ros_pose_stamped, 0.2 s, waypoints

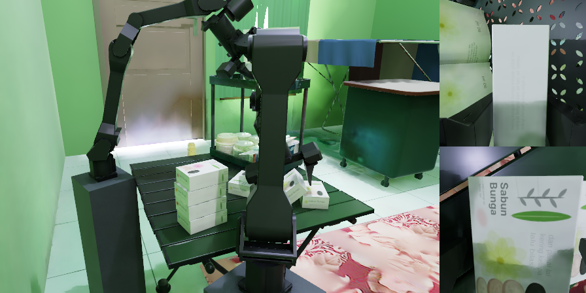R 289 -162 34, 33 -24 -91, 59 -70 40, 86. L 408 77 301, 63 -23 -74, -75 5 -65, 31. Camera -328 -551 373, 65 69 -31, 73 -69 0
right_pose: {position: {x: 0.2892, y: -0.1616, z: 0.0345}, orientation: {x: 0.915, y: 0.346, z: 0.113, w: 0.176}}
right_gripper: {position: 0.0860}
left_pose: {position: {x: 0.4081, y: 0.0772, z: 0.3008}, orientation: {x: -0.614, y: 0.703, z: -0.314, w: 0.173}}
left_gripper: {position: 0.0309}

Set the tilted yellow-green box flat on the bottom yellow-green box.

right_pose: {position: {x: 0.2899, y: -0.1606, z: 0.0355}, orientation: {x: 0.914, y: 0.347, z: 0.113, w: 0.176}}
right_gripper: {position: 0.0858}
left_pose: {position: {x: 0.4083, y: 0.0775, z: 0.3028}, orientation: {x: -0.613, y: 0.703, z: -0.317, w: 0.171}}
left_gripper: {position: 0.0260}
